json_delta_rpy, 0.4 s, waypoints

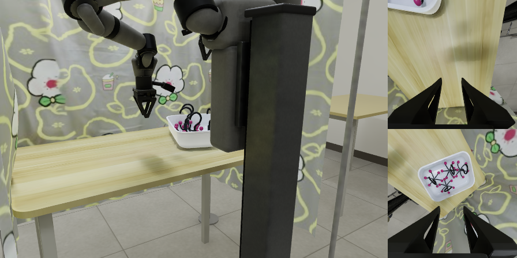R 392 -144 369, 26 -1 -97, 76 -62 21, 49. L 319 162 173, 2 -2 -100, -98 17 -3, 41. Camera -679 560 392, 83 -50 -25, -52 -86 0

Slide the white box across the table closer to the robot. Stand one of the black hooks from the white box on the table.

{"right": {"position": {"x": 0.1, "y": -11.1, "z": -48.9}, "rotation": {"roll": -7.1, "pitch": 4.8, "yaw": 20.4}, "grip": 0.57}, "left": {"position": {"x": 40.8, "y": -47.9, "z": -10.7}, "rotation": {"roll": 0.9, "pitch": -3.1, "yaw": -25.1}, "grip": 0.44}}
